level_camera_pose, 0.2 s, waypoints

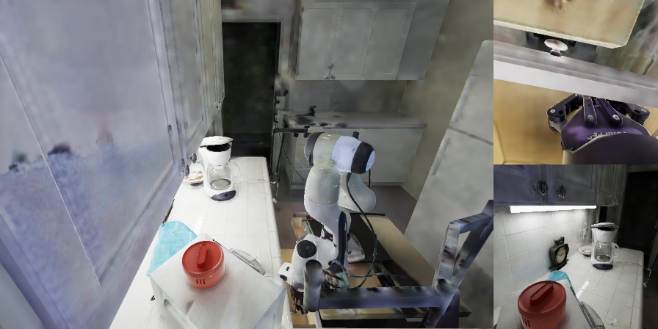R 204 960 579, -1 100 0, 21 0 -98, 4. Camera 999, 0 45 89, 100 0 0
R551740395499600500521500402004

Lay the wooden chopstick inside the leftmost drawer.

R551740395499600499521500402000
